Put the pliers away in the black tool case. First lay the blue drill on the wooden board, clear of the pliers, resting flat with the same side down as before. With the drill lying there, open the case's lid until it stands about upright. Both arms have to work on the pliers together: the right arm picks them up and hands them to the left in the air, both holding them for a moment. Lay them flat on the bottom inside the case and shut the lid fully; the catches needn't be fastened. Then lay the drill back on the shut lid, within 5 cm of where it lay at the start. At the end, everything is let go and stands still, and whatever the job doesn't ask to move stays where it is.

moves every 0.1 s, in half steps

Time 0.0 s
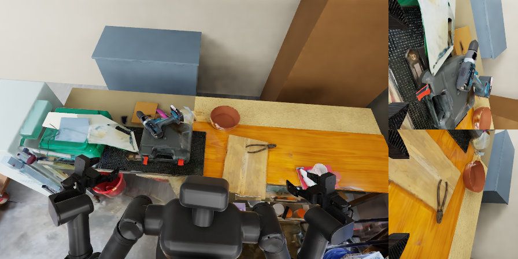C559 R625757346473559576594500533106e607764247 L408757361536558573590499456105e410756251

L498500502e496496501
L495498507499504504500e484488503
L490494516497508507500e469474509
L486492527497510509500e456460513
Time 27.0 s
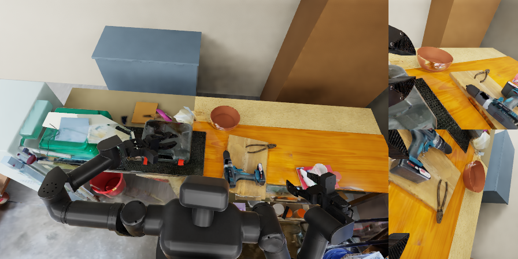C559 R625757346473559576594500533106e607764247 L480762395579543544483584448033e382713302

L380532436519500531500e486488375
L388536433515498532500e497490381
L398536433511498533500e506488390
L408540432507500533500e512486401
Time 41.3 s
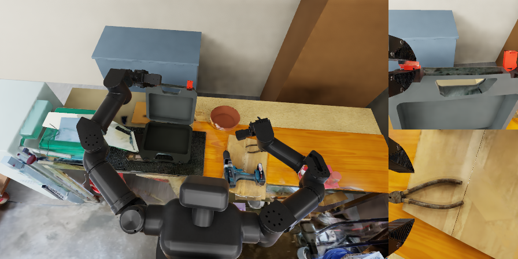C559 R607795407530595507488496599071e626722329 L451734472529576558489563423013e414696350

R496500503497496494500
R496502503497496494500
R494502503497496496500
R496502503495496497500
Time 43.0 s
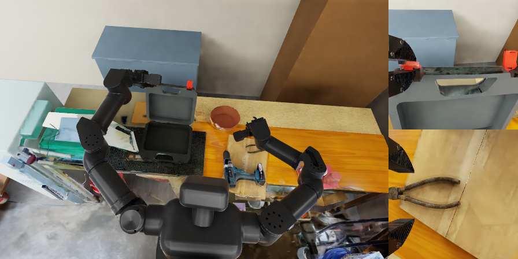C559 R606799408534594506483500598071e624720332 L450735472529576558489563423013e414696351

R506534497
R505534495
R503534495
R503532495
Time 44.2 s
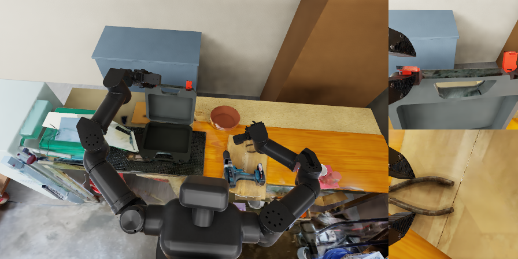C559 R608808408535594506483500599052e623724333 L450734472528576558489563423028e414696351

L504502499
L504502499
R500492498 L499492494500500498532
R500482498 L496482488500500498532
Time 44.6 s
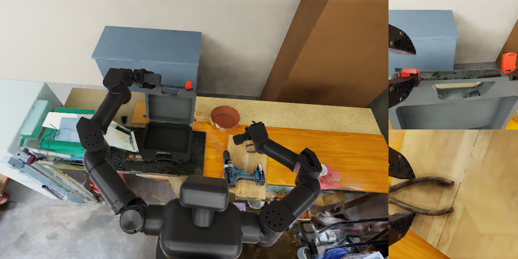C559 R607808408534594505483501599052e623724333 L450733471529576558489563423043e414695350

R500472500 L493474485500500500524
R501464508 L494472487500500500510
R501464508 L490466489
R502464510e504474501 L485464492
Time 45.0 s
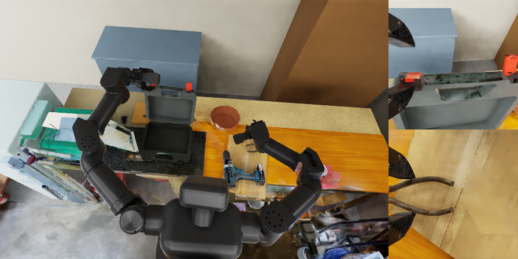C559 R607803407534594504483502599052e624722332 L449730468529577556488561422059e412694349

R504464510e504472501 L485462492
R506472509 L489470498
R503484508 L495476505
R503492506 L497482505
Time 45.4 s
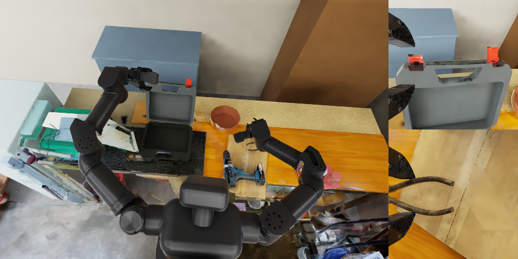C559 R607800407534594505483501598052e624719332 L448728467529578556488561422060e411693348

R503492506 L497482505
R503490506 L497482505
R503490506 L495482505
R503494506 L495488505
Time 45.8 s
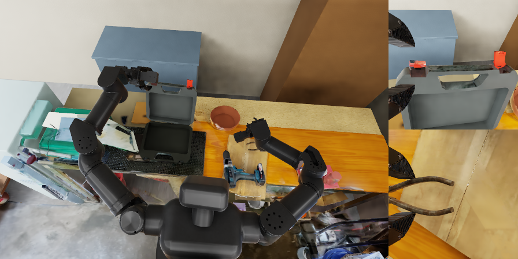C559 R607800408534594505483501599052e624719332 L448727467529577557489562422060e411693347

R501496504 L496494503
R500496502 L498496502
hold
hold
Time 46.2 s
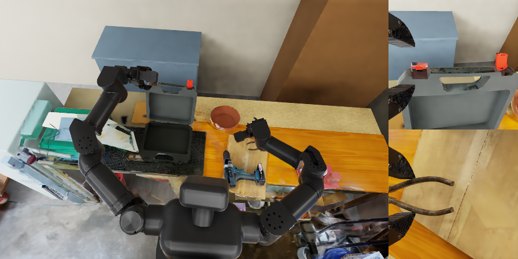C559 R608799408534594505483500599052e624719333 L448726467529577557489562422060e411693347

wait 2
R497496509502494500490e500498500
R487482531510482496490e500490502
R469462560521464493490e500480502
R444444578529446489490e502468502
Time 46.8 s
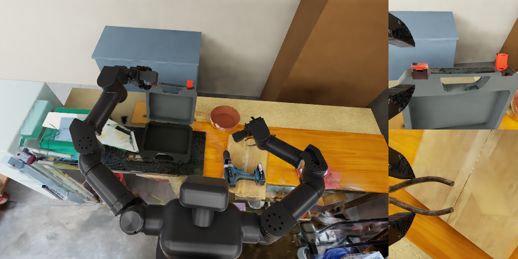C559 R603794417535591522465491593052e624716333 L448726467529577557489562422060e411693347

R414428585535432488490e502460502
R385414579536420486490e504452499
R360410559536410484490e504446497
R338414526532402485490e503442493
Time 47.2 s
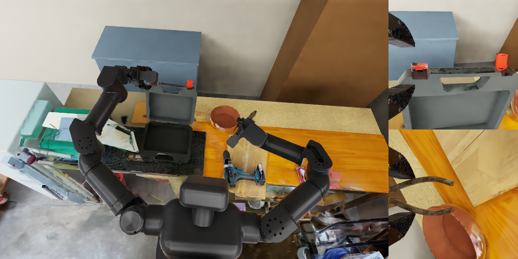C559 R577776432516576562417476551052e625706333 L448726467529577557489562423060e411693347

R327428483526400484490e504440489
R333448442519400481490e504440487
R349476405513402480490e503442483
R379498378505410479490e503446479
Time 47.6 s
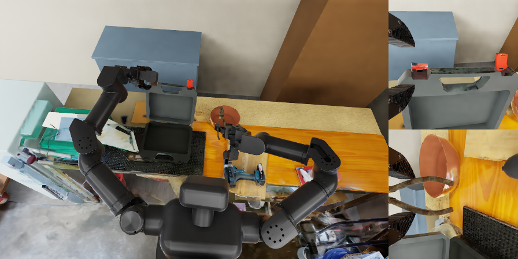C559 R543768418475568569403486479052e626695330 L448726467529577557489562423060e411693347

R415518362496420476490e503450479
R449528360492428475490e503454479
R477534370490440477490e503462479
R497532391491454479490e503470481
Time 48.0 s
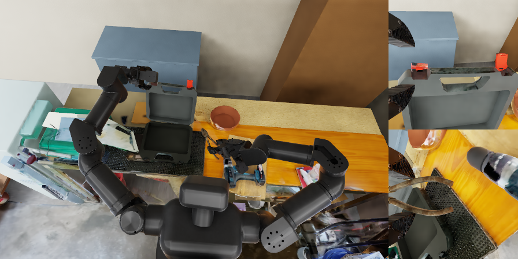C559 R532773391457577547424498435052e626686326 L448726467529577557489562423060e411693347

R507526418491468483490e502478486
R508514452494482491490e500486490
R505506483497494496490e501494496
R503504495
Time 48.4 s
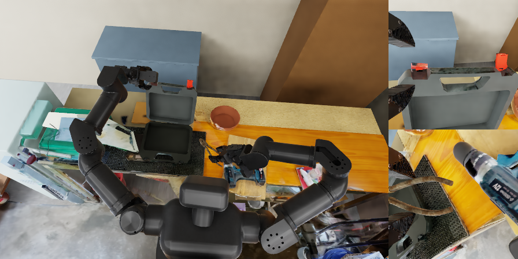C559 R533776382457581540432501426052e626684324 L448726467529577557489562423060e411692348

hold
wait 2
L548516482494510499500e509500507
L671560428473532498500e534498525
L796616337446558503500e568498546
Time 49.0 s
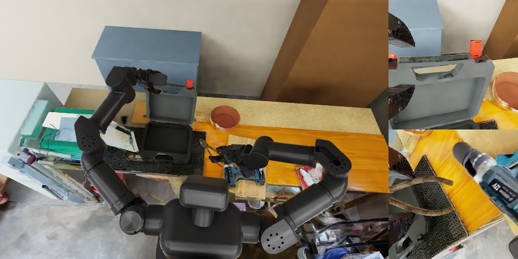C559 R533776382457581540432500426052e626684324 L471733457537583542478552417060e415692350

L708590373460544504500e552500532
L694598321455548507500e558504531
L707618227432560515500e575506537
L657588290454550514500e561506529
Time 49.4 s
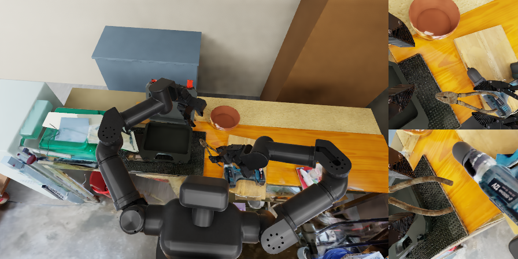C559 R533776382457581540432500426052e626684324 L515753415538592493443518420060e429692358

L582560329464536514500e545506517
L551546350466528514500e534504513
L537532401481522507500e526504510
L501512482
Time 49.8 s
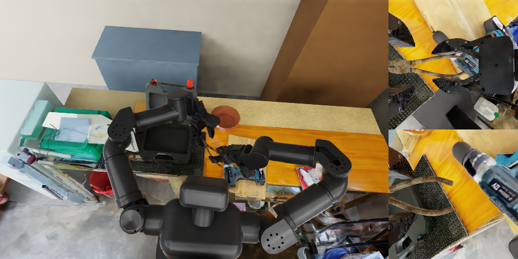C559 R533776382457581540432500426052e626684324 L524760392530591472430501428060e435693360

L496504499
L497504496
L497504496
L497504496
L498504498
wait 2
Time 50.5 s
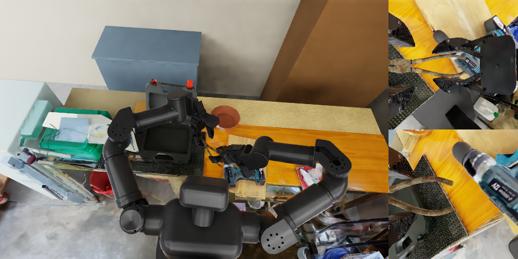C559 R533776382457581540432500426052e626684324 L524761392530591472431500428060e435693360

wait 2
L503510495
L507522493
L509528491
L509528491
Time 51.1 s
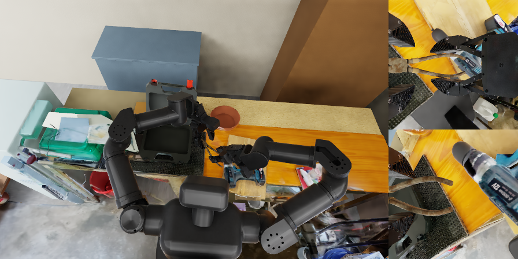C559 R533776382457581540432500426052e626684324 L525764391530591471431500428060e435695360

L509524492
L509526492
L511526492
L511528490
